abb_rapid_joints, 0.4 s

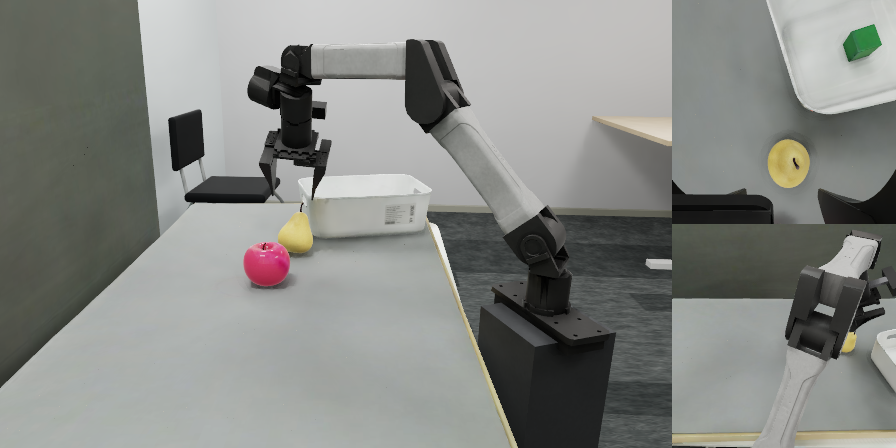R joints -50 132 131 -73 19 61, 389 300 130, 41 -9 -91, -38 -92 -9, 74. Camera -662 550 393, 91 -29 -29, -31 -95 0
MoveAbsJ [-50.0,132.4,131.3,-73.0,19.3,60.8], vmax, fine, tool0;
g_MoveTo 74.0;

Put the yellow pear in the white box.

MoveAbsJ [-51.3,133.6,120.4,-62.7,19.9,63.5], vmax, fine, tool0;
